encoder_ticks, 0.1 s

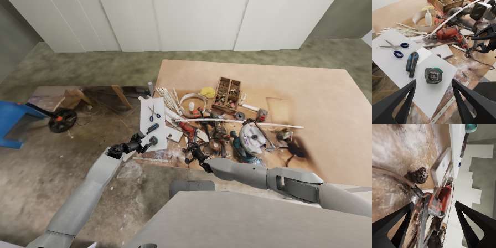R joints -23 -31 91 78 37 -26 -19, 414 30 58, 72 54 -44, 35 26 90, 88. L joints -25 43 -4 -99 12 13 34, 421 324 183, 53 -52 -67, -73 -68 -5, 76. Torso joints -30. Base. Camera 163 58 949, 44 1 -90, 0 -100 -1
1782,1692,3078,2938,2474,1751,1837,88,1767,2532,2006,917,2184,2197,2437,76,-30,0,0,2048

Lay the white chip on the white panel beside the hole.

1787,1695,3060,2933,2483,1755,1839,89,1755,2537,2015,904,2188,2204,2437,77,-30,0,0,2048
